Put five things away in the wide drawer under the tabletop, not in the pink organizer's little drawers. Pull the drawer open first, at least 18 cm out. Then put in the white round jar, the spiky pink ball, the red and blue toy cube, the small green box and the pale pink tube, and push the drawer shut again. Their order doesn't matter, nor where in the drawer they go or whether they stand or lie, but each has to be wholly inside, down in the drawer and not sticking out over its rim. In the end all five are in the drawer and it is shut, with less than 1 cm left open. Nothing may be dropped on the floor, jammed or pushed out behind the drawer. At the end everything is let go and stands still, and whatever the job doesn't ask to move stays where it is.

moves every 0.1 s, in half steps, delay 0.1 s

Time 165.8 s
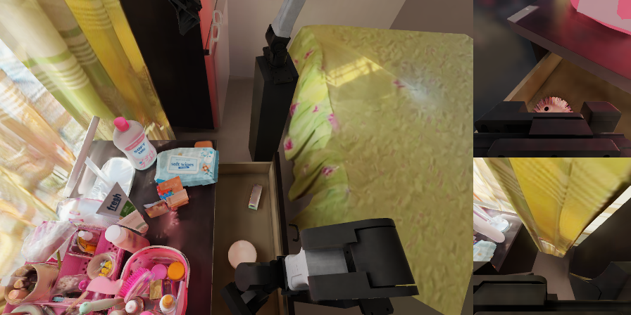C562 R455626433429568484478500598074 L502709247445574461443500582035

L492488498502500511490
L492488498500500510490
L492490498500500508490
L488490500500500508490
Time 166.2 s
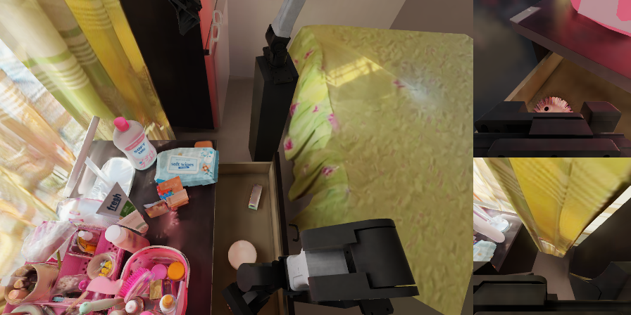C562 R455626433429568484478500598074 L502709246443573461443499582035

L490492500
L494494499
hold
hold
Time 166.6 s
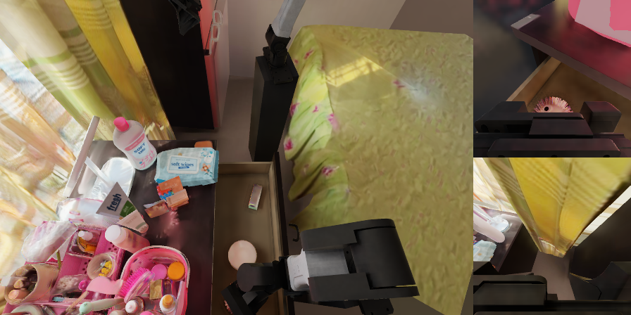C562 R455626433429568484478500598074 L500708246441571462443497582035

hold
hold
L502500500500500498530
L502500500500500498530
L500498500500500498522
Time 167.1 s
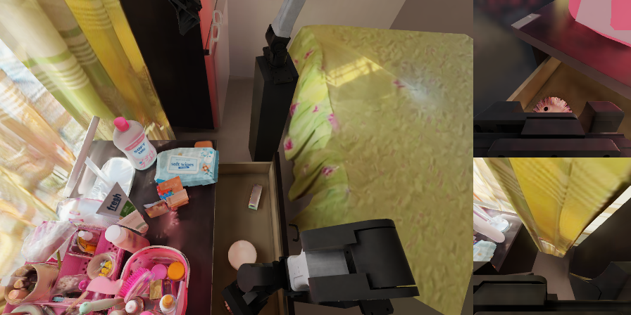C562 R455626433429568484478500598074 L500708246441571462443497582053

hold
hold
hold
hold
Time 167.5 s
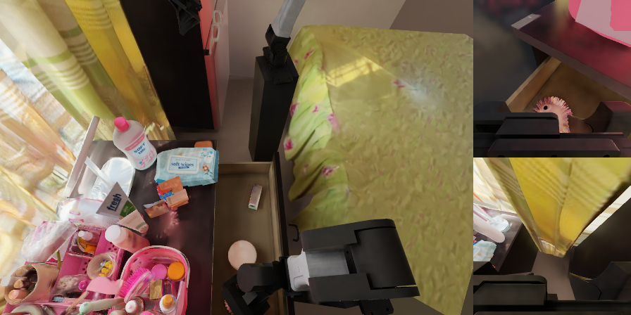C562 R455626433429568484478500598074 L500707246441571462443497582065

L520486502500498490500
L536472503501498482500
L531442510501498484500
L523426517503496486500
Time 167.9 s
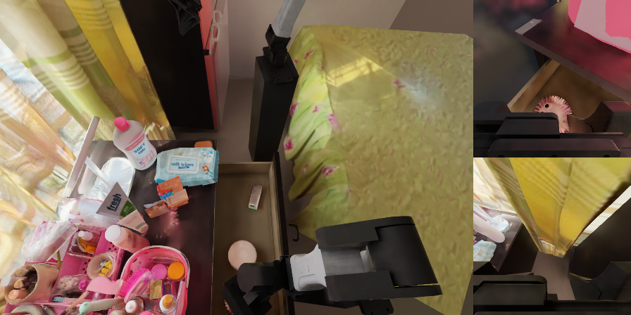C562 R455626433429568484478500598074 L502701246442572462443498582065

L507418530504496491493
L490412541503494496493
L471412556499492506487
L462416560494486511487
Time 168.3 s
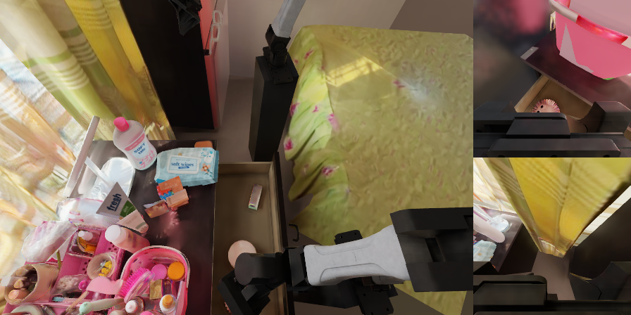C562 R455626433429568484478500598074 L497684253439571464444493583052

L451426566489482516487
L441428566484480521487
L440440558481478523487
L444458548480478519496
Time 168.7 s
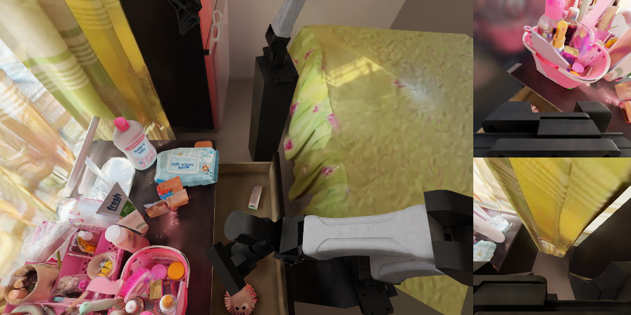C562 R455626433429568484478500598074 L488672265432563462445490583026

L452480538479478512500
L456488538478482508500
L453484546480484506500
L454482548480486506500
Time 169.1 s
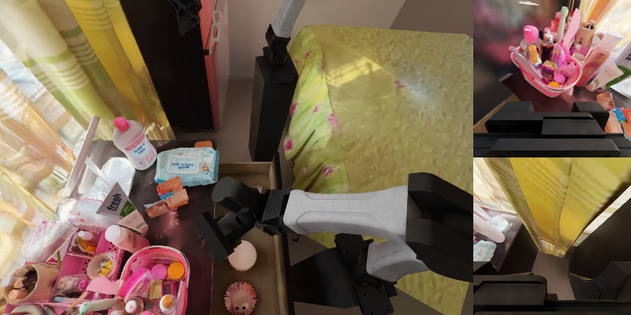C562 R455626433429568484478500598074 L479666274429554455442491581024

L452482550483488505500
L454488550481490503500
L456494549482490499500
L453494552482492499500
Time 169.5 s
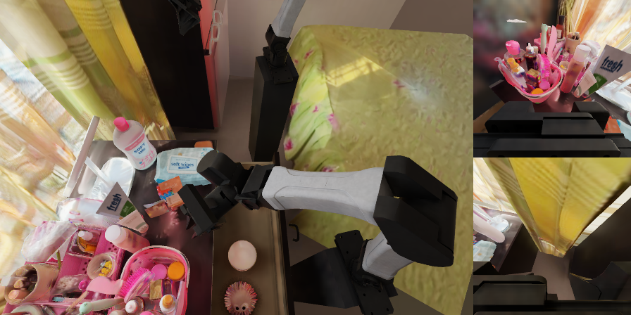C562 R455626433429568484478500598074 L468660285427548451441493581024

L453494554482492499500
L453496552482492499500
L452500548484494499500
L456506538486494499500
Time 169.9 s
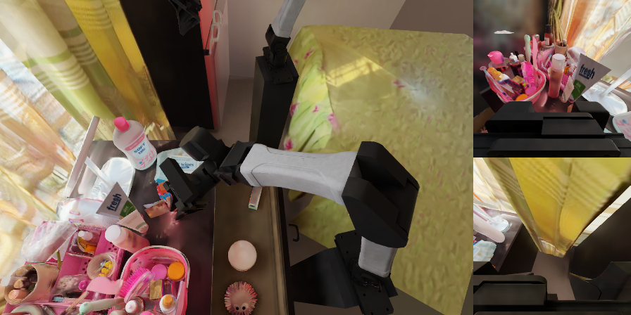C562 R455626433429568484478500598074 L458654295426544449441495581024

L461512531486496497500
L468514527486496497500
L482520521488496498500
L486524511488496498500
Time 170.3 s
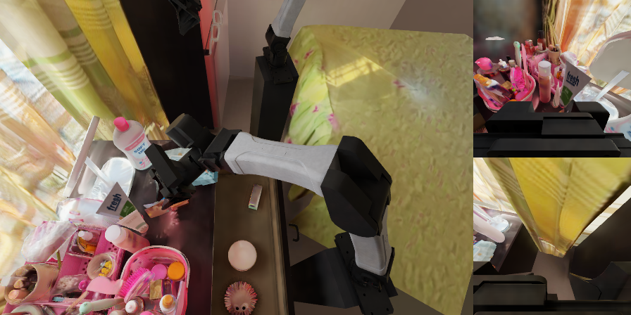C562 R455626433429568484478500598074 L451652299426542448440495580024

L485528505491496496500
L479530504490496498500
L477528502490496498500
L479530502490498498500
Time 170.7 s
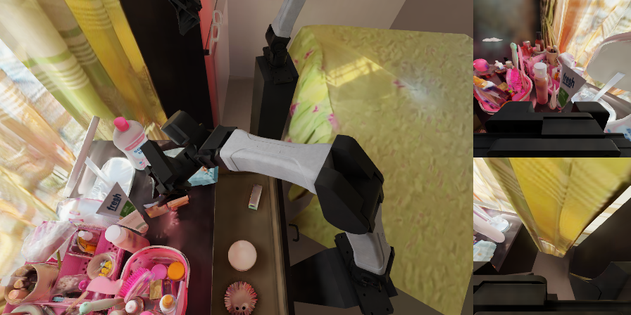C562 R455626433429568484478500598074 L449652300426542447440495580024

L478526500492498498500
L474526499494496501500
L474524499496496501500
L478526500496496501500
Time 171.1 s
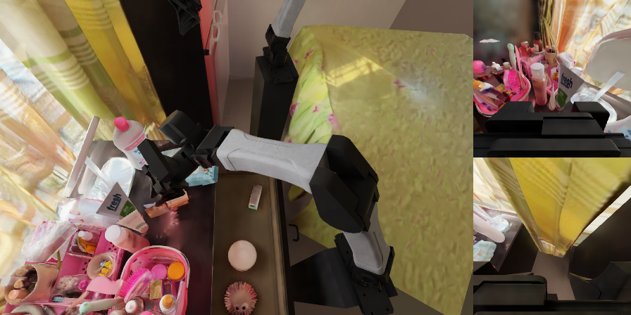C562 R455626433429568484478500598074 L447652300426541447441496580024

L484526499494496501500
L485526501494496501500
L485526503
L485526503
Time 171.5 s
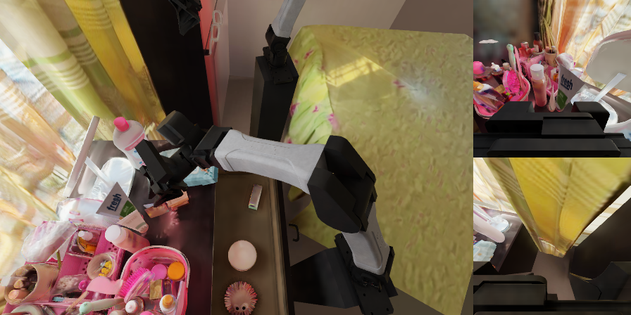C562 R455626433429568484478500598074 L447652300426541447440497580024

L490522500
L494510499
L496496501
L495490503
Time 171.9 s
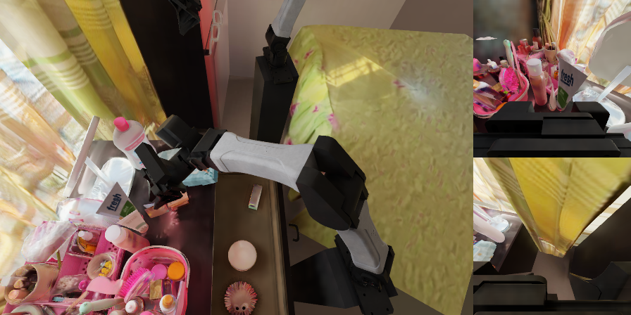C562 R455626433429568484478500598074 L446656299427540445439500579024

L497492504
L499496504
L499498504
L501498504
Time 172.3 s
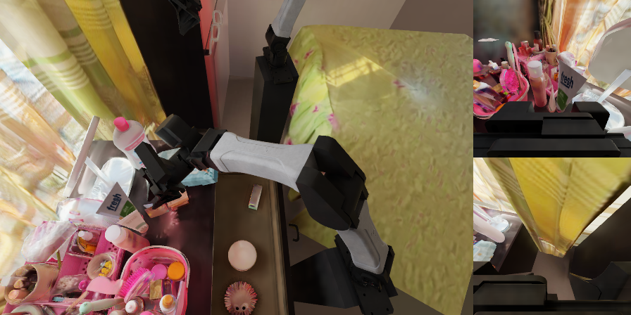C562 R455626433429568484478500598074 L445656299427539444439498579024

hold
L483500495500502502500
L468500486499504504500
L468500486
L468508478
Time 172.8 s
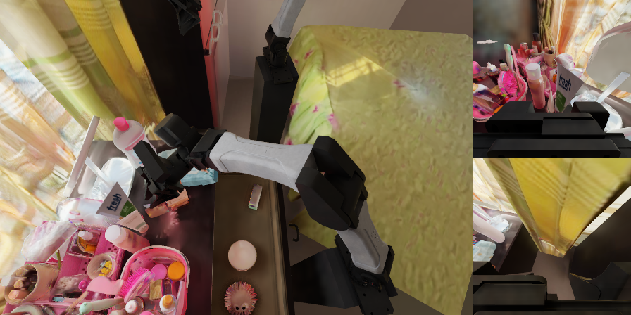C562 R455626433429568484478500598074 L443654299426537445440497580024

L470516478498502498500
L471518482
L476520487
L483518493501506496500
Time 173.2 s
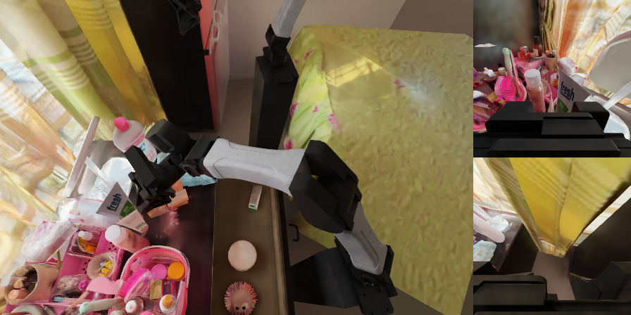C562 R455626433429568484478500598074 L439654295426535443438498579024

L485518493503506496500
L485518493503504496500
L483522491503504494500
L482524488503504494500
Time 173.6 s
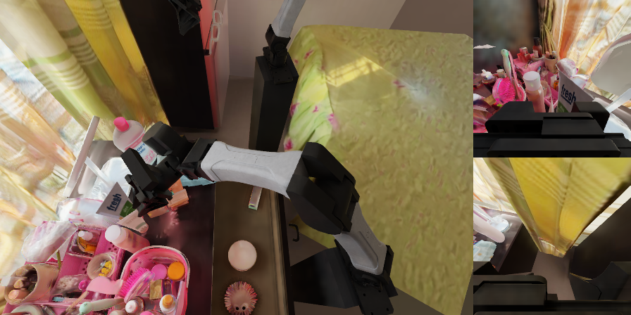C562 R455626433429568484478500598074 L437654294426535442438498579024

L485522491503504494500
L491520496503504494500
L494516501503504494500
L495516503503506494500
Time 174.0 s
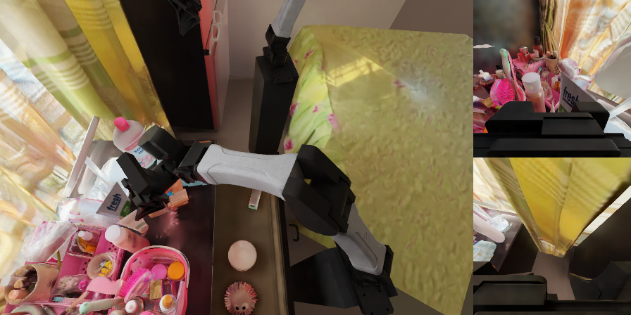C562 R455626433429568484478500598074 L436655292426535442438498578024

L498518502503506494500
L498520502503506494500
L500520500503504494500
L500518498
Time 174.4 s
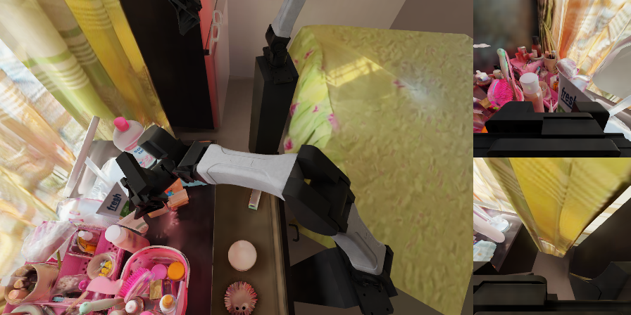C562 R455626433429568484478500598074 L435655293426536444439497579024

L502514498
L502510498
L504506499
L504506499
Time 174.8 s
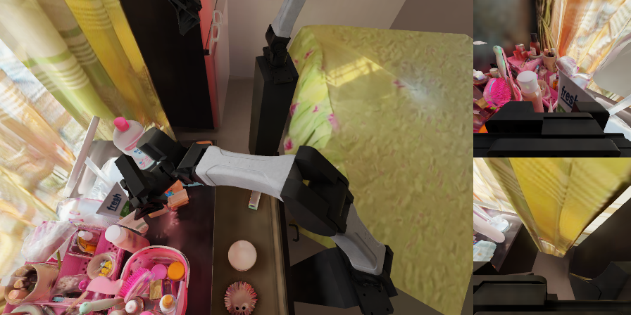C562 R455626433429568484478500598074 L435657293425537445440497580024

L504504499
L504504499
L504504499
L504504499
L504504499
L505504497
L504504499
L502504498
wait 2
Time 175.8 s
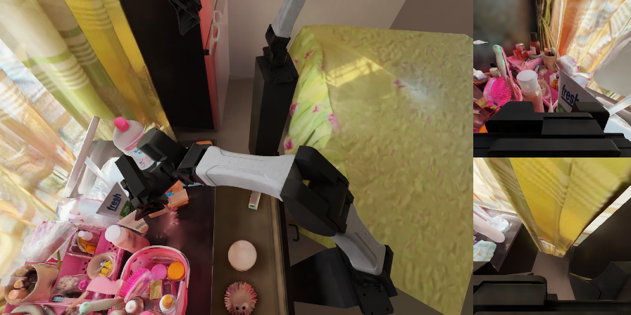C562 R455626433429568484478500598074 L435657293426537445440498580024

L502500498498500500476
L502500498498500500476
L502500498498500500490
L500500498498500500492
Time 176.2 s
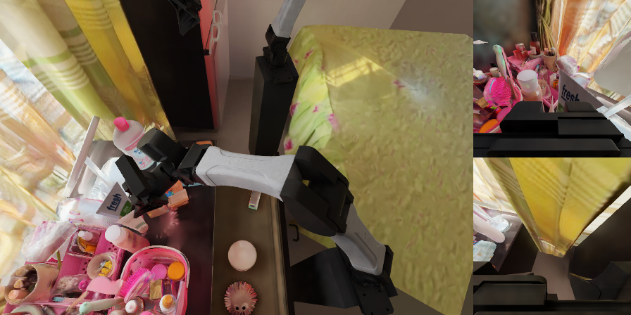C562 R455626433429568484478500598074 L435657293426537444439498580008

L500500500500500500492
L500500500500500500492
L513492496498498498492
L525484497499498494492
L549472499502494488492
L571460503505492483492
L592448509511490476492
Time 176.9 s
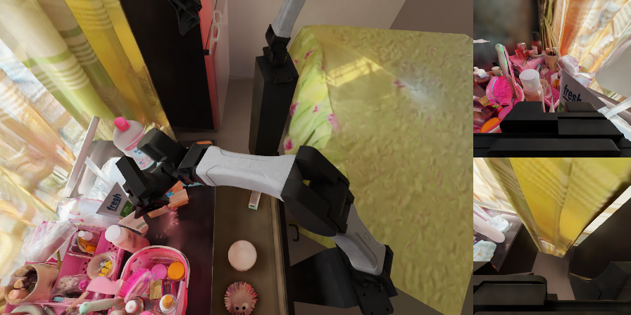C562 R455626433429568484478500598074 L438657292428540443437498578008

L599436523515490474492
L596426531518490479492
L598404549532486484492
L602382564543480488492
